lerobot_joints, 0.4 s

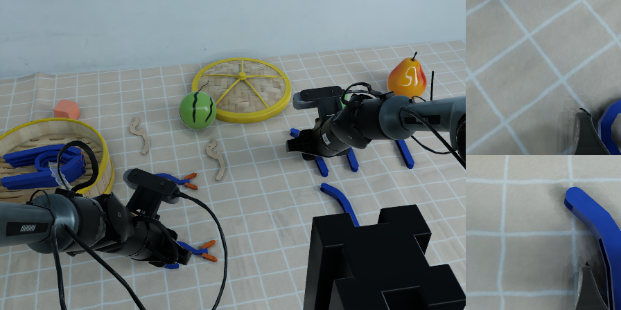R joints 18 123 -78 -32 17 44, 506 -181 15, 58 2 -81, 4 -100 0, 35. L joints -27 100 -44 -31 8 37, 329 120 19, 41 -28 -87, -57 -82 0, 28. Camera -111 76 647, 70 -11 -71, -16 -99 0
{"right_j1.pos": 17.6, "right_j2.pos": 122.8, "right_j3.pos": -78.5, "right_j4.pos": -32.2, "right_j5.pos": 16.8, "right_j6.pos": 43.8, "right_grip.pos": 35, "left_j1.pos": -26.6, "left_j2.pos": 99.8, "left_j3.pos": -43.7, "left_j4.pos": -30.5, "left_j5.pos": 8.4, "left_j6.pos": 36.6, "left_grip.pos": 28}

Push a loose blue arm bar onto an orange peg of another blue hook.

{"right_j1.pos": 17.6, "right_j2.pos": 122.8, "right_j3.pos": -78.5, "right_j4.pos": -32.3, "right_j5.pos": 16.7, "right_j6.pos": 43.9, "right_grip.pos": 35, "left_j1.pos": -26.6, "left_j2.pos": 100.5, "left_j3.pos": -43.6, "left_j4.pos": -29.7, "left_j5.pos": 8.4, "left_j6.pos": 35.7, "left_grip.pos": 28}
